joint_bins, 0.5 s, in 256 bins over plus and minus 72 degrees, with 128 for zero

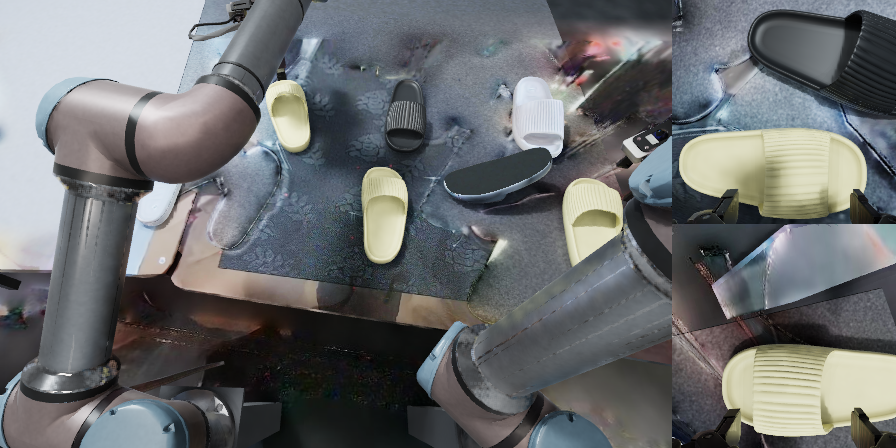R joints 46 -73 101 -115 -92 -119, 486 -577 126, -6 2 -100, -97 24 7, 87. L joints 75 -31 30 -81 -94 61, 822 184 123, -15 -4 -99, 95 27 -16, 87. Camera 67 13 760, 44 2 -90, 2 -100 -1

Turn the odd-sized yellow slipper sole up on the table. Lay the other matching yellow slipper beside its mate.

128 133 132 119 128 128 255 128 128 137 118 128 128 255
